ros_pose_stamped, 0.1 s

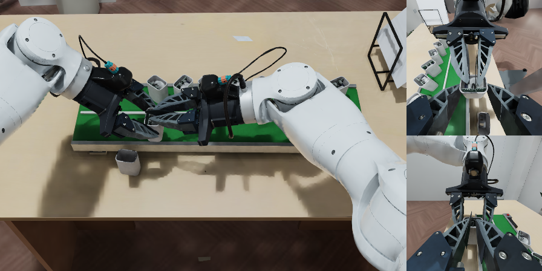R 533 123 169, 2 97 -24, 100 -2 0, 7. L 532 133 137, -4 -72 -70, -100 5 0, 42. Camera 3 -3 869, 57 4 -82, 4 -100 -2
right_pose: {position: {x: 0.5327, y: 0.1234, z: 0.1686}, orientation: {x: -0.564, y: -0.548, z: -0.441, w: 0.432}}
right_gripper: {position: 0.0073}
left_pose: {position: {x: 0.5317, y: 0.1332, z: 0.1374}, orientation: {x: 0.635, y: -0.667, z: 0.269, w: 0.283}}
left_gripper: {position: 0.0419}

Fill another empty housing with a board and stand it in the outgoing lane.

right_pose: {position: {x: 0.5326, y: 0.1234, z: 0.1686}, orientation: {x: -0.561, y: -0.550, z: -0.443, w: 0.432}}
right_gripper: {position: 0.0071}
left_pose: {position: {x: 0.5317, y: 0.1313, z: 0.1394}, orientation: {x: 0.633, y: -0.667, z: 0.272, w: 0.285}}
left_gripper: {position: 0.0000}
